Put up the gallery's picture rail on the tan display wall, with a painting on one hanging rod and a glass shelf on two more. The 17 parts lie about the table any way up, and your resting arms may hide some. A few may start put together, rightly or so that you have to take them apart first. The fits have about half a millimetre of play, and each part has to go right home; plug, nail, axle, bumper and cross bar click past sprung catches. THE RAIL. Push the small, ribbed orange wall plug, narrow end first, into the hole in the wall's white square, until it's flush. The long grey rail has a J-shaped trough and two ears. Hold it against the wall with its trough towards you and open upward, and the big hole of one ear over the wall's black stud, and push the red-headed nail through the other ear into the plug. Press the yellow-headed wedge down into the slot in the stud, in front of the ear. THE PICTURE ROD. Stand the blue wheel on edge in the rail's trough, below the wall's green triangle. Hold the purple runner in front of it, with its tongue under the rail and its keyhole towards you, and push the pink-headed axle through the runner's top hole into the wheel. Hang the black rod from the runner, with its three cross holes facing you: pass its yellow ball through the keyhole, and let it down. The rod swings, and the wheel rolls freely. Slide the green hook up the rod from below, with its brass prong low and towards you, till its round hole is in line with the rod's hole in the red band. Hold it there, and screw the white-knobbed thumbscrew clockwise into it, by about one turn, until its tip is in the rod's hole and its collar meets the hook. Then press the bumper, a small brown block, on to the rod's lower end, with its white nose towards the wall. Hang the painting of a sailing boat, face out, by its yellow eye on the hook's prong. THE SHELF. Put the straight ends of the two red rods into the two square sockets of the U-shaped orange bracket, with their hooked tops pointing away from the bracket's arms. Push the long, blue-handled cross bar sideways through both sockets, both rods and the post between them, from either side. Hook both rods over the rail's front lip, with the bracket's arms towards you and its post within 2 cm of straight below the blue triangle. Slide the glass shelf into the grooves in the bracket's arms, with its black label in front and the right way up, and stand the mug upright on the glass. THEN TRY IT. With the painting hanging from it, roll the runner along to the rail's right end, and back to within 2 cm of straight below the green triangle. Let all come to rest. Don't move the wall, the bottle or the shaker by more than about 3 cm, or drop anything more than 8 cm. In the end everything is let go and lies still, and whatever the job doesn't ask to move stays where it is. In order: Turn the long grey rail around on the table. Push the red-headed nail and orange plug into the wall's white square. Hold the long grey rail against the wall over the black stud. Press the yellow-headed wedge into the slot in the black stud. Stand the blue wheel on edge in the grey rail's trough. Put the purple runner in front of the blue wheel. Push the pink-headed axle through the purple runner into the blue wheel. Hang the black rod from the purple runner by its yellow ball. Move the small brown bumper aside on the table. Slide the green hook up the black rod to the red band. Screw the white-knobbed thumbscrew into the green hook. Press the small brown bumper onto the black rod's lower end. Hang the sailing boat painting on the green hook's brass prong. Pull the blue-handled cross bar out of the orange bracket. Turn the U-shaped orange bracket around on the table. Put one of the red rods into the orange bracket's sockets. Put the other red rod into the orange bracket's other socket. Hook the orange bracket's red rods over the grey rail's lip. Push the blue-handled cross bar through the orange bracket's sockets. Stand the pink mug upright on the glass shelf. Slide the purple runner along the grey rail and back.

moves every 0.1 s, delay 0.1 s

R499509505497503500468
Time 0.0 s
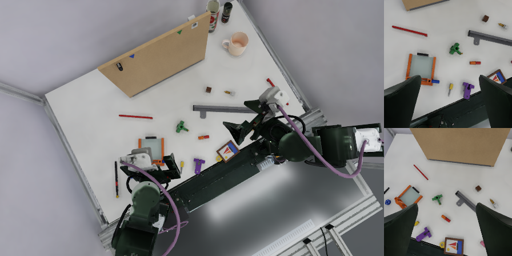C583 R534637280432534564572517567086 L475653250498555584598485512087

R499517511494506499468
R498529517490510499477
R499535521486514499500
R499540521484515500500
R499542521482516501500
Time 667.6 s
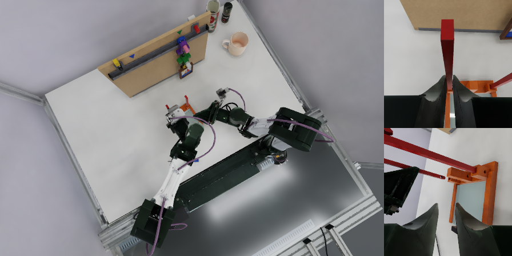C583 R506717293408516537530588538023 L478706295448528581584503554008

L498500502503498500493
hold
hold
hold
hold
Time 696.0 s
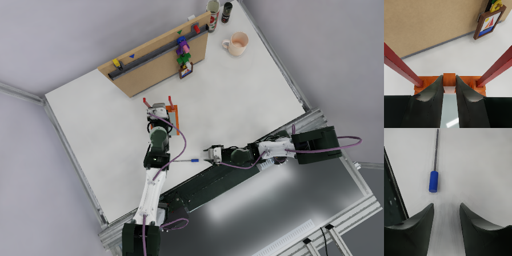C583 R516731245407537495494498600037 L471697299495528596600499505016

R482485488497503508500 L504490494500516500490
R484485491497503508500 L506488496501515500490
R485488492497502507500 L506486497501515500490
R486491492497502506500 L503483497502514500490
R485492491497501506500 L501480498503514500490
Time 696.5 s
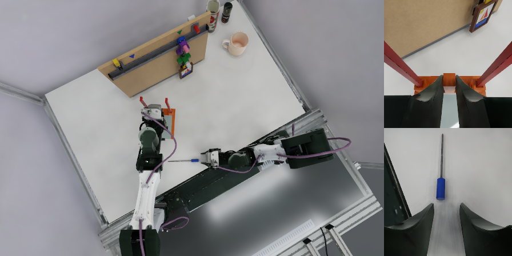C583 R513732242407536497497498600037 L469698297508532595600499492016

R485491490497501507500 L502477499504514500490
R486489491497500507500 L503477500504513500490
R488487492497500507500 L506480500504511500490
R489485493497501507500 L507483500504509500490
R490485493497501507500 L507485499503507500490
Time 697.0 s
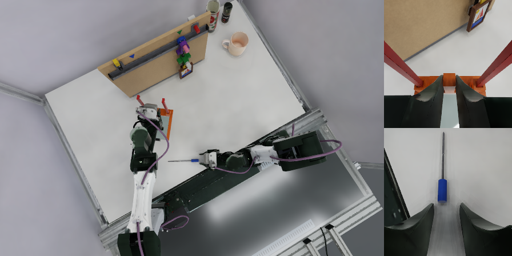C583 R511734242406535498497498600037 L468696297515531594599498485016

R491487494497501506500 L506485499503506500490
R491488494497500505500 L505485500504505500490
R492490495498500505500 L505484501504505500490
R495493496498500503500 L504484501505504500490
R499497498 L502488501504503500490
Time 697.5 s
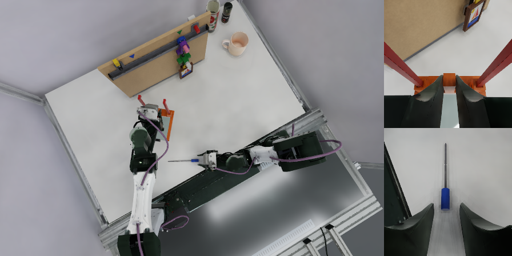C583 R509731240405530497497500600037 L469693297518530594598499481016

L501495500
hold
hold
hold
L499501501
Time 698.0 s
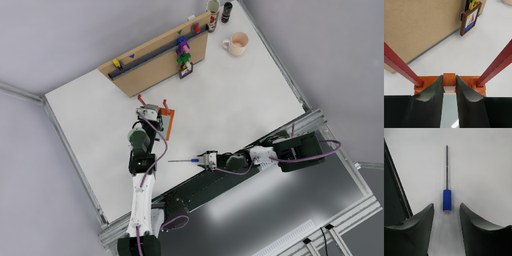C583 R509730240405530497497501600037 L469691297520528594598499479016

hold
L499502501
L499502501
L499503501
L499504500
L499504500
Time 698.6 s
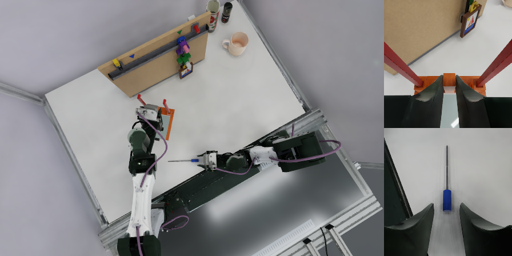C583 R509730240405530497497501600037 L469691297520527594598499479016

L499504500
L499504500
R501502501 L499504500
R500502500 L500504500
R498505501 L500504500
R496508501 L500503500
R496507500 L500502500
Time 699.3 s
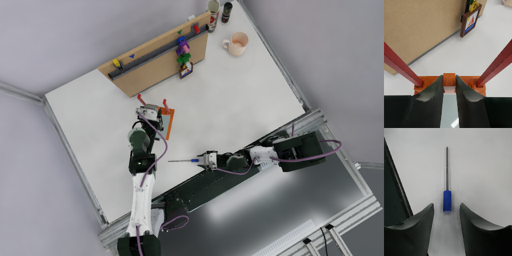C583 R509730240404529497497501600037 L469691297520528594598499479016

R494508499
R491505499
R490503498
R490504499
R490503499
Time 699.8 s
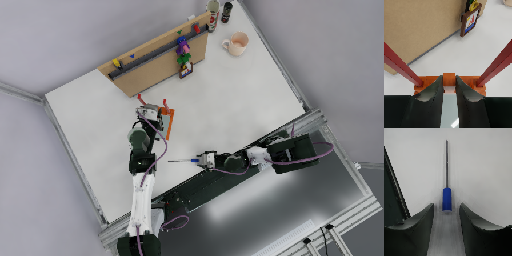C583 R508734240405532497497500600037 L469691297520528594598499479016

R490502499500499503500
R492501499
R494500499
R496501500
R496501500
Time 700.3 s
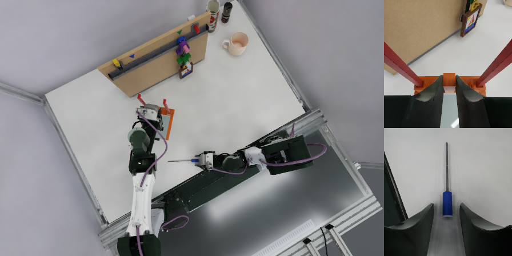C583 R506734240405531498498501600037 L469691297520528594598499479016

R496501500
R496501499
R497501499
hold
hold
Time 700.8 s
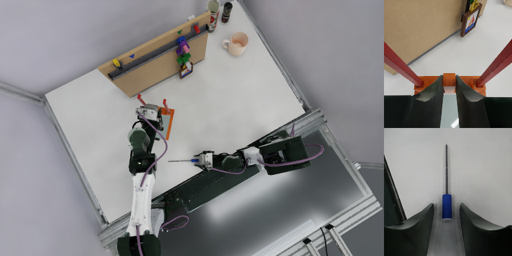C583 R505734240404529498498501600037 L469691297520528594598499479016

hold
hold
R501501501500500499463
R501501501500500499463
R501501501500500499477
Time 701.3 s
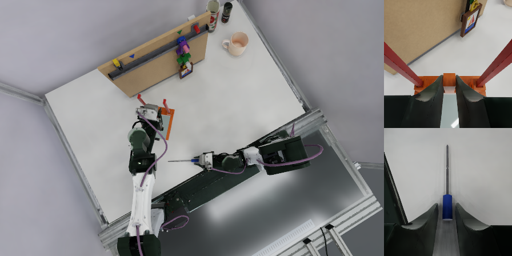C583 R505734240404529497497500600018 L469691297520528594598499479016

R501501500500500500488
R501501500500500499488
R501501500500500499488
R501491500
R501481500
R501471500
R499465500
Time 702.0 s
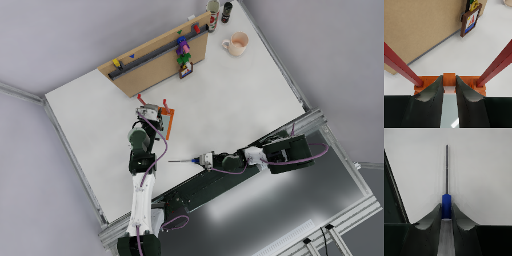C583 R505730239404529496496501600013 L469691297520528594598499479016

R500478500
R502495501501501497490
R504508502502501495490
R504508501501500496490
R502504501
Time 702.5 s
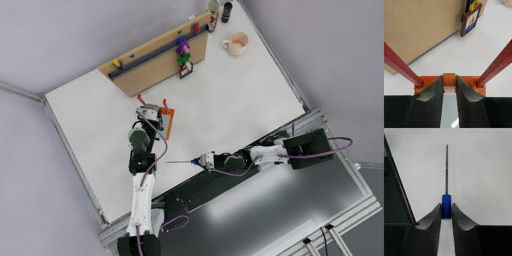C583 R505724239404529496496501600013 L469691297520528594598499479016

R501502500
hold
hold
hold
R501490500496501500490
R502481500492502501490
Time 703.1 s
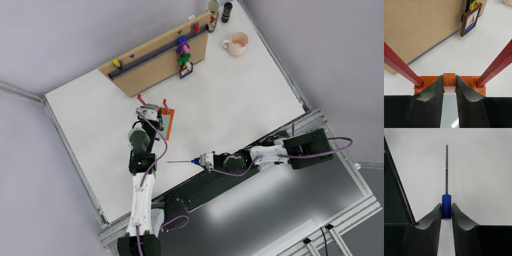C583 R506725239405530496496500600013 L469691297520528594598499479016

R504468499486504502490
R504456498480505503490
R509451498476506502490
R514452499474506500490
R521458501473506498490
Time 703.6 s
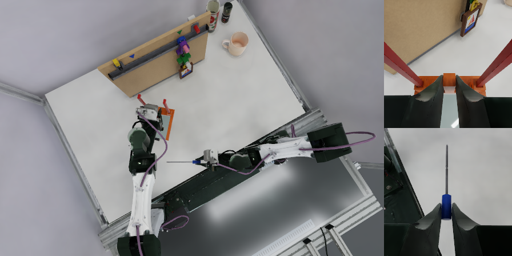C583 R508707240403523497501520598013 L469691297520528594598499479016

R524463502472505496490
R521474509472505494490
R517481515472504494490
R509494526472504494490
R504502532472502495490
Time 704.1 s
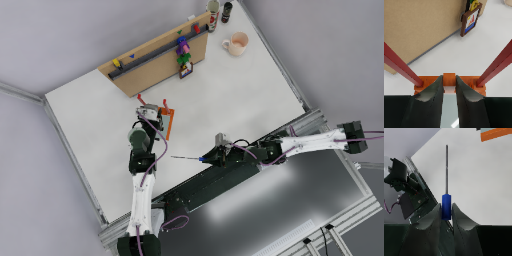C583 R514693247402521499509549587013 L469691297520528594598499479016

R501503520478500497490
R499506517481497499490
R498508516482495500490
R497510525482496501490
R501508533483498504490
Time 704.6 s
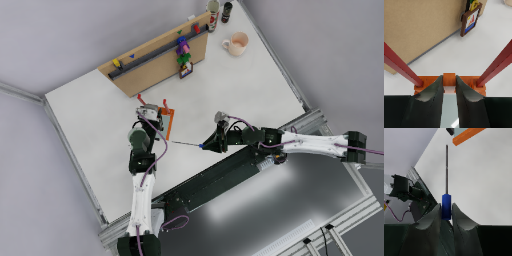C583 R513696262403524501517566573013 L469691297520528594598499479016

R505505529483496506490
R507502527485495508490
R508499525486495509490
R508498519488494509490
R508497514490494508490
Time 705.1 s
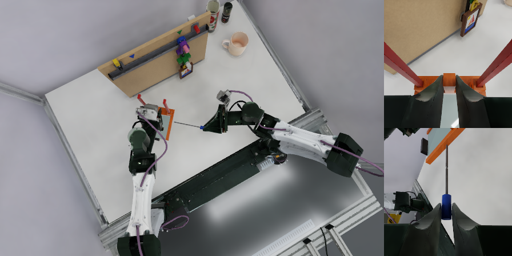C583 R516699278402521501518579558013 L469691297520528594598499479016

R506496508493494507490
R505497505494494506490
R503498504495495505490
R502499504496496505490
R502498504496497504490
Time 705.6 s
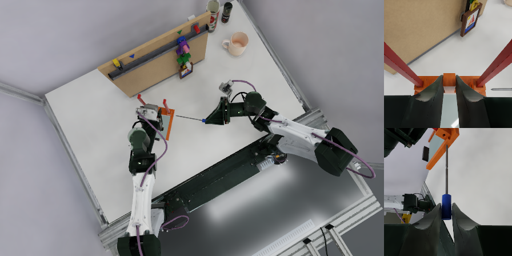C583 R517700284401517498513584552013 L469691297520528594598499479016

R501497502497497504490
R498497501498497504490
R495497501498497503490
R493497501499498503490
R494494501500498503490
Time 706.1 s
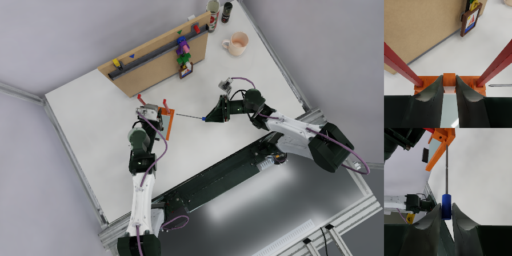C583 R517701286401516496512586549013 L469691297520528594598499479016

R495490501501499504490
R496489501501499504490
R496490500501499504490
R497491500501499503490
R497491499501498503490
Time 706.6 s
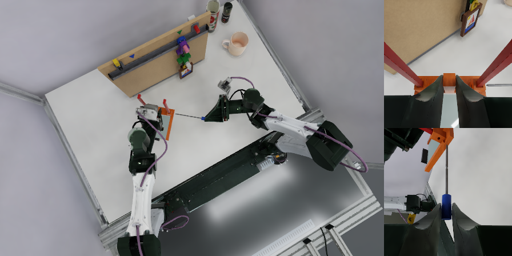C583 R517701286401515496511587549013 L469691297520528594598499479016

R497493500501499503490
R498495499
R499498499
hold
hold
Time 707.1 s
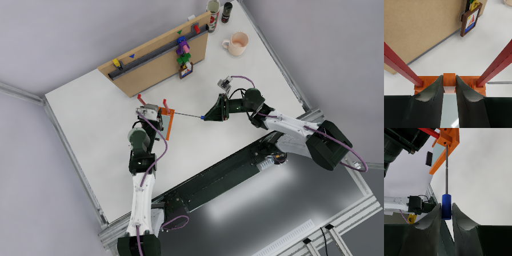C583 R516699286401512496508586550013 L469691297520528594598499479016

R501502499
R501502499
R501502499
R501502500
R501502499
R501502499
R501502499
R499501498
R497501497498501499490
R495500496497501499490
R494499495497502499490
R495499498498502499490
R496500501499503499490
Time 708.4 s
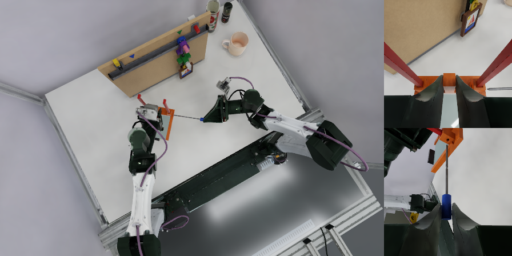C583 R515698284401512494508587548014 L469692297520528594598499479016

R498500503499503499490
R498500502
R498500502
R498500501
R499499501
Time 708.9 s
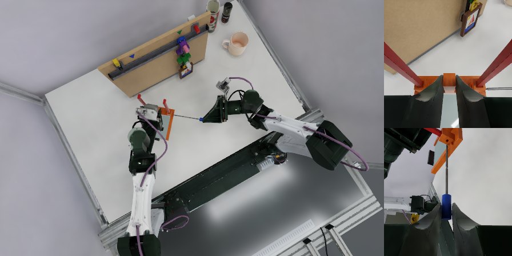C583 R514698285401512495509588548014 L469692297520528594598499479016

hold
hold
R500498501
R500498500
R500498500
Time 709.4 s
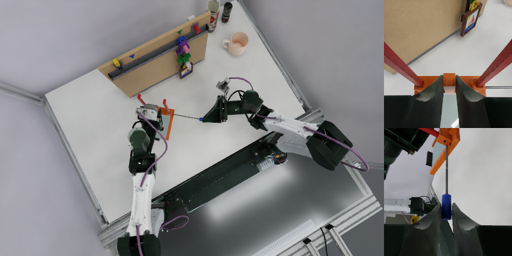C583 R514699285401513496510588547014 L469692297520528594598499479016

R499497500
R499498502501501501490
R499498503
R500499503
R500499502
R500499502
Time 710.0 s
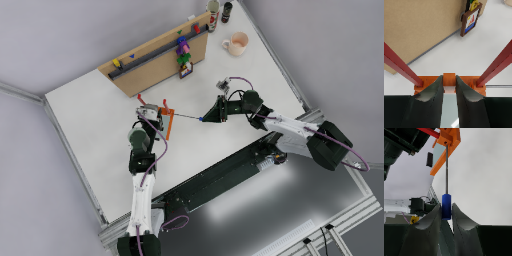C583 R514699285401513497510588547014 L469692297520528594598499479016

R500499502
R500499502
R500499502
R500499502
R500499502
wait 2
R499498501
R498498501
R498498501
R498500501
R498501501
R497502501
R497502501
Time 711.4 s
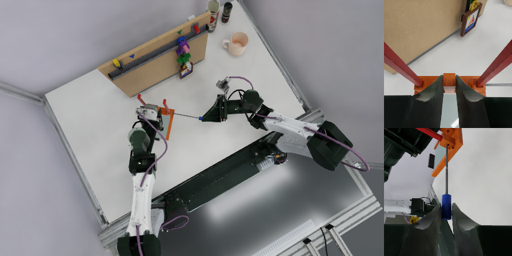C583 R514697286401512497509587548014 L469692297520528594598499479016

R497503501
R497503501
R496503501
R495503500
R494503500
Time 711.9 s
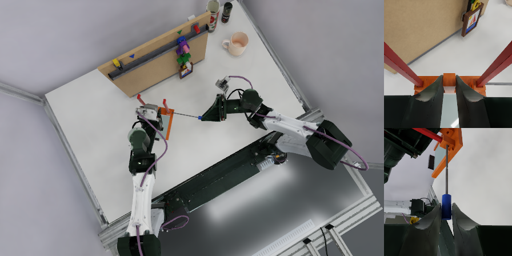C583 R513697286401512497509587548014 L468692297519528594598499481016

R494503500
R495503499 L502500499
R496503499 L503500499
R497502499 L503500499
R497503499 L504500499
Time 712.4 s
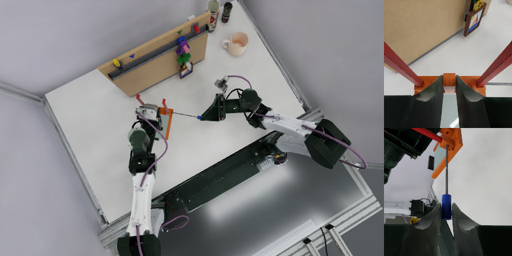C583 R512697286401512497509587548014 L468692297517528594598500482016

R497502499 L504500499
R497502499 L504500499
R498502499 L504500499
R499502499 L505500499
L505499499
L505499500
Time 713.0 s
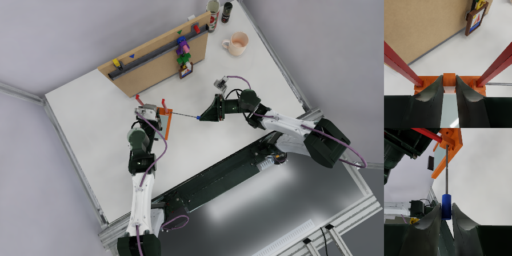C583 R511698286401512497510587548014 L467692297517529594598500482016

L505498500
L505498500
L505498500
R502501500499501500490 L505498500
R503501500 L505498500
R505501500 L505498500
R506501500 L505498500
R507502500500500500490 L504498500
R508503500500499501490 L504498500
R508505500500498501490 L504498500
